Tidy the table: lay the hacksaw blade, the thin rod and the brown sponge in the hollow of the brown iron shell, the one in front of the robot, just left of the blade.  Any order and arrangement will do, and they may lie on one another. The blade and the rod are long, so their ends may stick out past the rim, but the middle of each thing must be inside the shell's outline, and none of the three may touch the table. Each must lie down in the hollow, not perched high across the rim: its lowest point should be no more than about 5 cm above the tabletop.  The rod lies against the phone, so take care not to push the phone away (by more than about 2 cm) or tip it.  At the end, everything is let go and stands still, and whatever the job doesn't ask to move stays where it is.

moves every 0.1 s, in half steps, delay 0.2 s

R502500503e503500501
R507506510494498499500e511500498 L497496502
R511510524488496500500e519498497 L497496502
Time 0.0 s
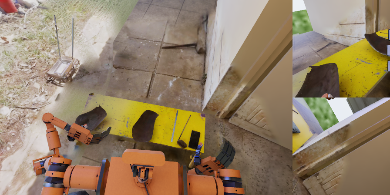C556 R614812355509538592401500510114e603808265 L399809391508536593595469504121e359793321

R515512538486494500500e529496498 L498498501
R519516547480490499500e537496498 L499498503
R520518556476488499500e546494497
R516520561473486499500e551492498
R511522564472484497500e555490500
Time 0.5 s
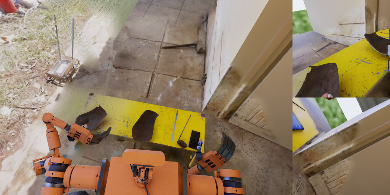C556 R617815366504552586400500504114e610807265 L399809391508536593595469504121e359793321

R505522566468482495500e559486500
R496524564466478491500e563482497
R486524559465474490500e566478495
R476524551464472488500e569474496
R464524540464470485500e566472495
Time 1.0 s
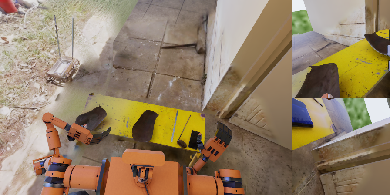C556 R617821383493575566401504486114e625804264 L399808391508536593595469504121e359793321

R454524528465466482500e566468495
R445524514465464480500e565464494
R441524500467462479500e564462492
R435522485470460476500e561460491
R435520473472460475500e556458490
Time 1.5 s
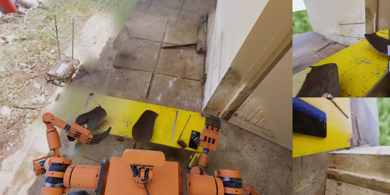C556 R603826390491592537412510454114e641796264 L399808391508536593595469504121e359793321

R433520460474460474500e551458491
R438520449476462475500e547458491
R444518443480464477500e541460490
R449516440482466480500e537462490
R456514440485468481500e532466491
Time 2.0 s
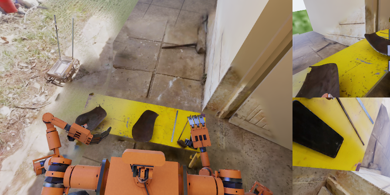C556 R585829381503599516436514424114e654786262 L399808391508536593595469504121e359793321

R464512445488474482500e526470493
R473512451491478487500e520476494
R480510463492484491500e515482493
R493508478496492493500e508488495
R500506488e505494497
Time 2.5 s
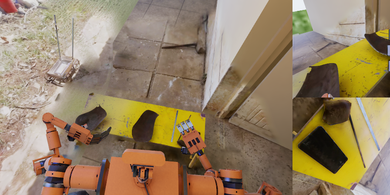C556 R576831368514599509457514411114e660780261 L399808391508536593595469504121e359793321

R504504495
R502504496
R502506496
R505506497
R505504497
R502502499
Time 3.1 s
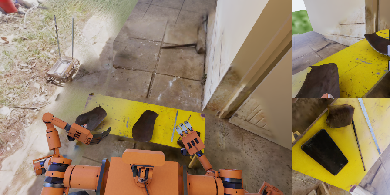C556 R575831367515599508458514410114e661779260 L399808391508536593595469504121e359793321

R501502497
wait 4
R502510496500500500468
R505518492500500500468
R508534487499498498508
R512542485e487508480
R510546489e479518475
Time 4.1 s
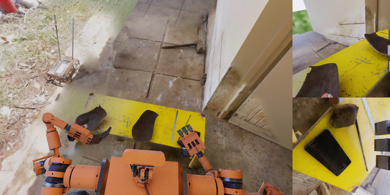C556 R576834366514599508459514410082e660779260 L399808391508536593595469504121e359793321

R504542495
R499532498
R499526498
R500514500e485512488
Re489508486
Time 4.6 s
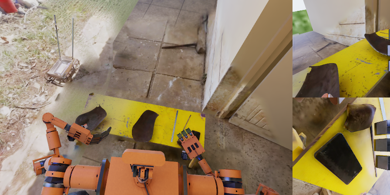C556 R577845364515599508459513410083e658781257 L399808391508536593595469504121e359793321

hold
hold
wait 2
R495500503501502502490
R489500505501502502490
R490506507500500500492
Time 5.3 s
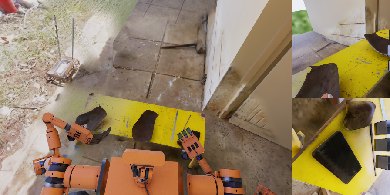C556 R577844365515598509459514410070e656783257 L399808391508536593595469504121e359793321

R494510509500500500489
R500510507500500500476e483512492
R501508504500500500472e484510487
R501504502
hold
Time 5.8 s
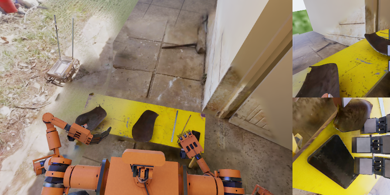C556 R576847367515598509458514410036e653785256 L399808391508536593595469504121e359793321

R500490500
R500480500
R497464502
R493450507
R480450518
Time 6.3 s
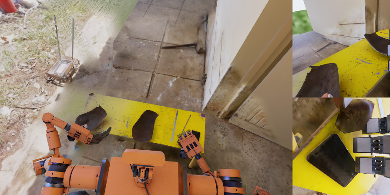C556 R576843367515598509458514410034e651786255 L399808391508536593595469504121e359793321

R471458526
R473472520
R480480513
R490492507e477512491
Re487506492
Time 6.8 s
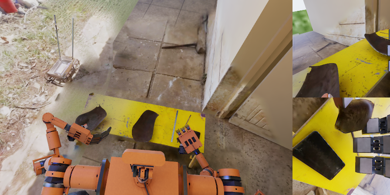C556 R571834372516598509458514410034e647789252 L399808391508536593595469504121e359793321

hold
hold
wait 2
R495498503501500502500e498504504
R478494514502504506500e487514513
R455490529503508512500e470530527
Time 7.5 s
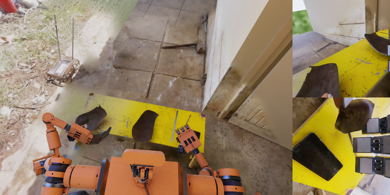C556 R570833372515599509458514410034e643792253 L399808391508536593595469504121e359793321

R428484540503510519500e456542543
R410482544504510521500e443548556
R392480546501510523500e435548569
R376482545497510521500e424546581
R361482536493506519500e417540589
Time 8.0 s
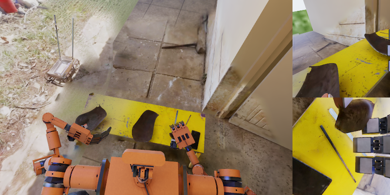C556 R552830381501599511449510415034e632800264 L399808391508536593595469504121e359793321

R352486522490502514500e413530594
R350488507487498506500e413520594
R353490493486494500500e414510592
R361492481487490494500e421502585
R379494471487488492500e431494574
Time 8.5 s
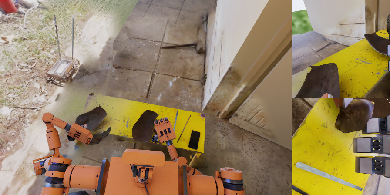C556 R515827386494600501447498415034e612807285 L399808391508536593595469504121e359793321

R401496469491488489500e443490559
R429498472495490492500e458490542
R460498483497494495500e476494525
R487498494e492498510
hold
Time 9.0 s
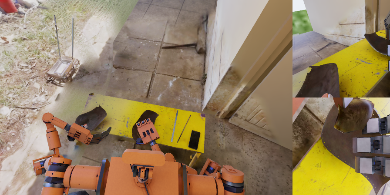C556 R492826379503600494455496411034e598806299 L399808391508536593595469504121e359793321

hold
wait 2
R501512502
R503524505
R507540507e493512459
R506554506e487514444
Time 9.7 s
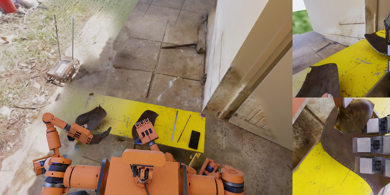C556 R493828380503600494455496411034e597806299 L399808391508536593595469504121e359793321

R503550501
R503534501
R501516502e490504473
R500504500e489504476
hold
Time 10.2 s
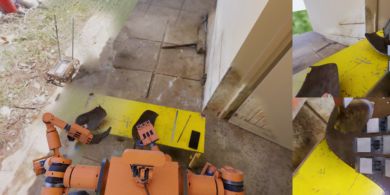C556 R495838381504600494454497411034e596808292 L399808391508536593595469504121e359793321

hold
hold
hold
R499500498499498498536
R500500500499498498536
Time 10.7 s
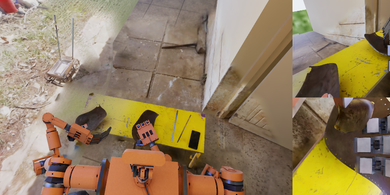C556 R494838381503600495455497411034e595808290 L399808391508536593595469504121e359793321

R499500498498500501512
R500500500
hold
hold
hold
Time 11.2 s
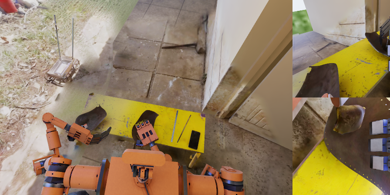C556 R494839381504600493455496411069e595808290 L399808391508536593595469504121e359793321

hold
hold
R500488500
R499476498
R501458497e489502479
R503446498500502500500e486502478
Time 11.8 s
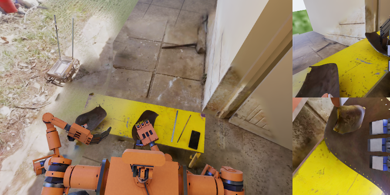C556 R494837380504600493455495411069e595808290 L399808391508536593595469504121e359793321

R520460509501508502460
R531480515501512502460
R555498529503520498480
R573506543505526497471
R583510546504528495500
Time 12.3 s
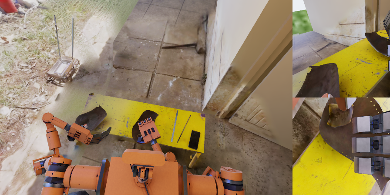C556 R501828385504600495447498415000e593809287 L399808391508536593595469504121e359793321

R589510549504530495500
R589512545505532497500e491500489
R590512544506532494500e490500492
R592514538504532495500
R591514534505532497500
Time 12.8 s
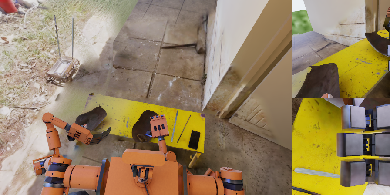C556 R524831396507600497426503433000e592809284 L399808391508536593595469504121e359793321

R593518530507532496500
R593518525506532494500
R595520522504532495500
R593520518505532497500
R586518515504530495500
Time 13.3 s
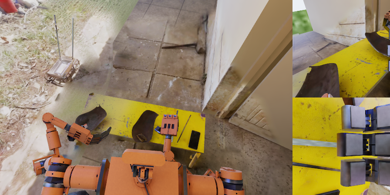C556 R548837403509600499410508457000e591808285 L399808391508536593595469504121e359793321

R576516515504526495500
R551510509503518498500
R532506505502510499500
R514504503
hold
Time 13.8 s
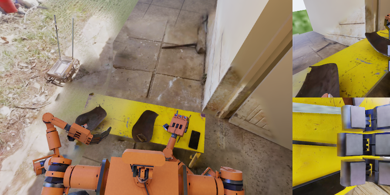C556 R565841406512599499404511476000e590808287 L399808391508536593595469504121e359793321

hold
hold
R503504512
R508508523
R515516545500502500500
R518524565
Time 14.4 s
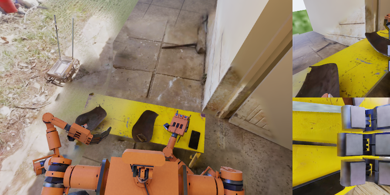C556 R566841408512599500403511477000e590807290 L399808391508536593595469504121e359793321

R518528553
R510526534
R505526516
R501526504
R500520500
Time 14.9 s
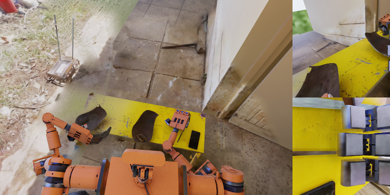C556 R569848419511599500403511477000e588805299 L399808391508536593595469504121e359793321

R500512500
R500508500
hold
hold
hold
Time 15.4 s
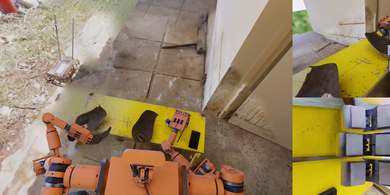C556 R569850421511599501403511478000e588805299 L399808391508536593595469504121e359793321

R498502489
R494502480
R488502455501500502500
R485502436
R482506417
R479506406
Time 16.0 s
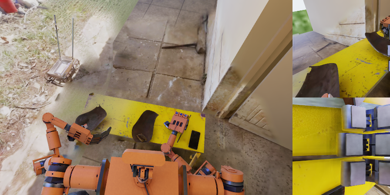C556 R566850412510599502403510477000e588807293 L399808391508536593595469504121e359793321

R477506403
R477506403
R479506413
R481504424
R488504448
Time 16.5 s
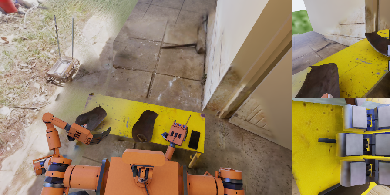C556 R561851389510599502403510478000e589809278 L399808391508536593595469504121e359793321

R493504467
R497502485e488498482
R498502494e488498489
hold
hold
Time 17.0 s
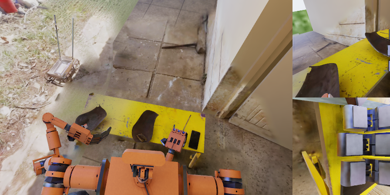C556 R559851381510599502403510478000e589809271 L399808391508536593595469504121e359793321

hold
R502488499
R501474497
R497466488500504500540
R495460482501506502540
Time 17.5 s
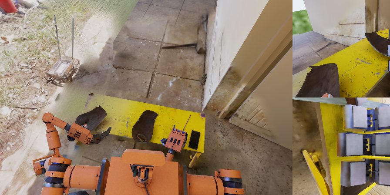C556 R559849380511599501403511478000e587809269 L399808391508536593595469504121e359793321

R489474464501514504522
R481490448502522506500
R471498430501530509500
R467498419502534511500
R468496421502534511500
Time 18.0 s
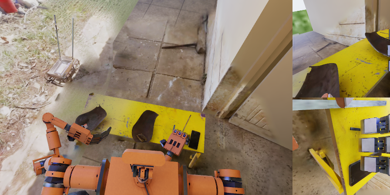C556 R556844370507600500400507494046e579807265 L399808391508536593595469504121e359793321

R472496428501530509500
R480498451500520507500
R486500471499512503500
R494500487
R499500496
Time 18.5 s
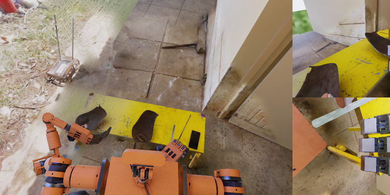C556 R550844354500600500401500516046e564802263 L399808391508536593595469504121e359793321

hold
hold
R492506505
R484514513501498502500
R486524511
R494532506
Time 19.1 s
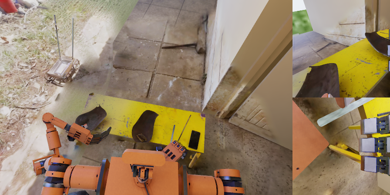C556 R549845354500600500401500516046e562801264 L399808391508536593595469504121e359793321

R498532501
R500528500
R500514500500500500464
R500504500500500500464
R500500500500500500505
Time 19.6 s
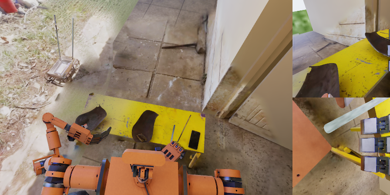C556 R548853355500600500401500516007e560801266 L399808391508536593595469504121e359793321

hold
hold
hold
hold
hold
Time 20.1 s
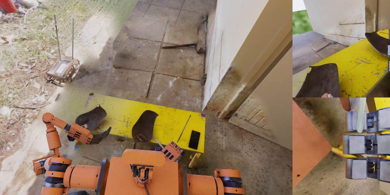C556 R547852355499600500401499516008e560800267 L399808391508536593595469504121e359793321

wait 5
R501500502
R504500502
R510500505
R515498509
R519498511
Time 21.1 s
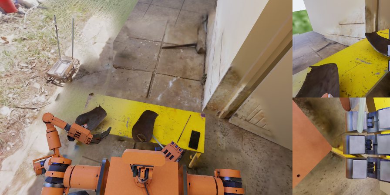C556 R548852355499600500401499516008e561801267 L399808391508536593595469504121e359793321

R521498510
R522498512
R522498512e529512508
R521498510e527512509
R518498510
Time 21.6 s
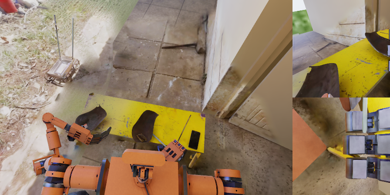C556 R553852358499600500401499516008e565803267 L399808391508536593595469504121e359793321

R512498507
R508500505
R504500502
hold
hold
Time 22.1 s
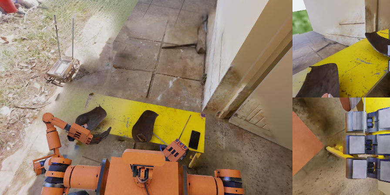C556 R556851359499600500401499516008e568804268 L399808391508536593595469504121e359793321

hold
R498496501
R498492501
R500490500500500500507
R500488500500498500507
R500488500500498500510
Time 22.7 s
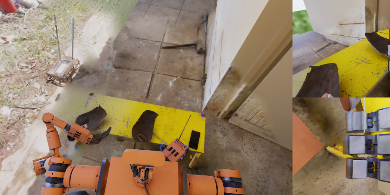C556 R556850360499600500401499516014e568804268 L399808391508536593595469504121e359793321

R500490500500500500511
R501492502500500500511
R500490500500500500510
R500490500500500500512
R500492500500500500511
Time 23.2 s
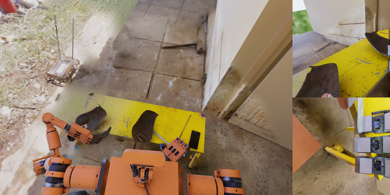C556 R556847361499600501401499515033e569804267 L399808391508536593595469504121e359793321

R500494500500500500512
R500496500500500500510
R500498500500500500512e507504507
R500500500500500500510e505504508
hold
